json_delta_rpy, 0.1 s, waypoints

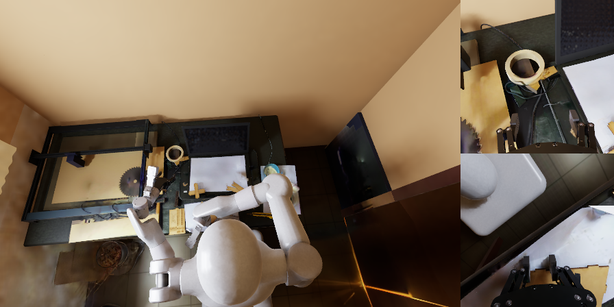R 202 129 13, -8 4 -100, 55 84 -1, 26. L 460 323 148, 78 -24 -58, -27 -96 4, 71. Camera 63 2 1268, 41 -2 -91, -7 -100 -1

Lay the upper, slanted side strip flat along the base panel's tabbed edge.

{"right": {"position": {"x": 3.7, "y": -1.5, "z": 1.8}, "rotation": {"roll": 0.5, "pitch": -0.1, "yaw": -0.4}, "grip": 0.36}}
